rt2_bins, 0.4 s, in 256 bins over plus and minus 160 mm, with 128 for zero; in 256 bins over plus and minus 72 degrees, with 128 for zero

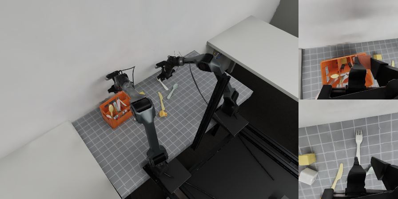R 469 -173 68, 24 -3 -97, -15 -99 -1, 39. L 502 199 194, 45 -10 -89, -16 -99 4, 28. Camera -286 585 1197, 47 -39 -79, -63 -78 0

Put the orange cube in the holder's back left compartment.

0 129 126 128 128 128 128 156 119 191 121 131 124 161 255
